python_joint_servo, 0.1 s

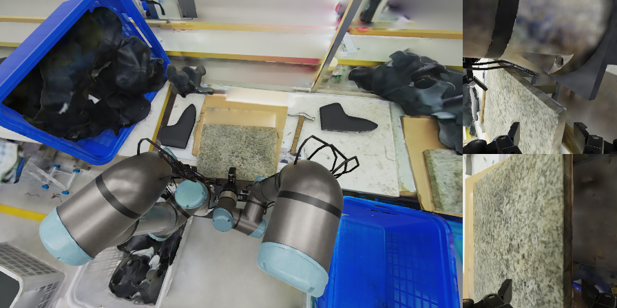R joints 166 -76 152 -182 -133 -22, 131 91 39, 71 2 -71, -71 -2 -71, 83. L joints 141 -93 154 -113 -136 47, 127 295 43, 28 -78 -56, -19 53 -83, 67. Camera -93 -3 981, 33 12 -94, 14 -99 -8
right.servo_j([2.902, -1.319, 2.657, -3.173, -2.325, -0.379])
right.gripper.move(0.083)
left.servo_j([2.458, -1.628, 2.691, -1.981, -2.366, 0.821])
left.gripper.move(0.067)

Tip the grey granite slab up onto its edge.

right.servo_j([2.818, -1.162, 2.666, -3.412, -2.299, -0.487])
left.servo_j([2.347, -1.567, 2.800, -2.250, -2.429, 0.686])
left.gripper.move(0.066)
